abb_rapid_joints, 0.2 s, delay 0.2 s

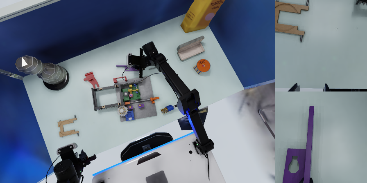R joints 9 150 130 -42 -37 -50, 575 -115 26, 28 63 -72, 92 -40 1, 5. L joints -9 56 61 -66 -4 -9, 230 273 194, 47 -1 -89, -1 -100 0, 28. Camera 284 -35 968, 14 -6 -99, -37 -93 0
T_ROB_R: MoveAbsJ [8.9,150.0,129.9,-42.4,-36.5,-49.6], vmax, fine, tool0;
T_ROB_R: g_MoveTo 5.4;
T_ROB_L: MoveAbsJ [-9.4,56.2,60.9,-65.8,-4.5,-9.2], vmax, fine, tool0;
T_ROB_L: g_MoveTo 27.8;

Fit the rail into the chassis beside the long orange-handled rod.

T_ROB_R: MoveAbsJ [8.3,136.0,121.3,-47.2,-37.7,-50.2], vmax, fine, tool0;
T_ROB_R: g_MoveTo 0.0;
T_ROB_L: g_MoveTo 27.7;
